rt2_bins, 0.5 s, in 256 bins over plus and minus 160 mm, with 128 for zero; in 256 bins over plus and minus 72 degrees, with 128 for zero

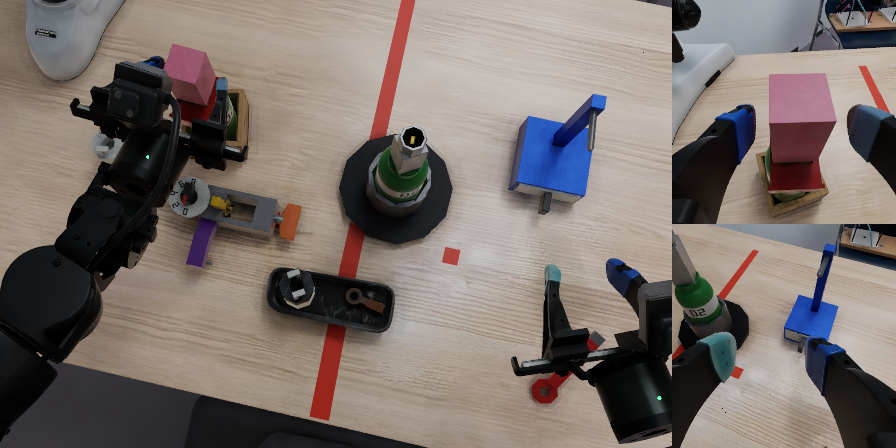R 245 -188 211, 83 30 -47, 33 -94 0, 47. L 370 206 181, 92 -7 -38, -8 -100 -1, 56. Camera 128 11 821, 19 4 -98, 19 -98 0

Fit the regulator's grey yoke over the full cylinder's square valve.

0 128 128 128 128 128 128 125 99 129 133 128 128 128 127
